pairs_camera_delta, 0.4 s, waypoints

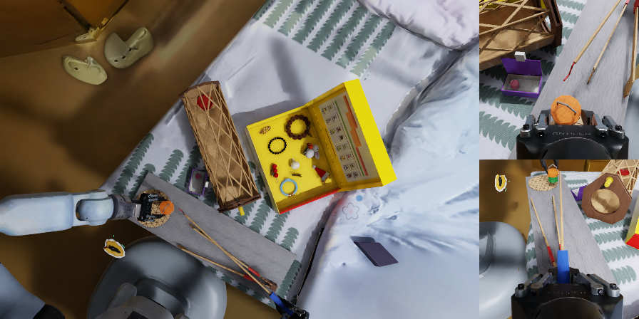R 125 465 1269, -53 -43 73, 66 -75 3, 18. L -262 168 1341, 50 11 86, -13 99 -5, 49. Camera 1460, 0 -5 -100

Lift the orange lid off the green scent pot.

R: position x=+0 y=+1 z=+0 rotation rx=+0.1 ry=+0.0 rz=+0.6 grip=-18 | L: position x=-4 y=+2 z=+0 rotation rx=-0.1 ry=+0.0 rz=-0.1 grip=-43
